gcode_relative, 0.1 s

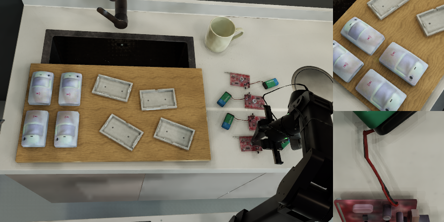R 264 -396 21, 0 26 -97, -100 0 0, 12. L 261 265 269, 43 -52 -74, -81 -58 -7, 70. Camera -5 -6 862, 40 -14 -91, -5 -99 12

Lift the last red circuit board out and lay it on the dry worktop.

T1 G91 G1 X-0.4 Y0.2 Z5.3 A0.0 B0.0 C0.0 S51.6
T2 G91 G1 X0.0 Y0.0 Z0.0 A0.0 B0.0 C0.0 S69.3
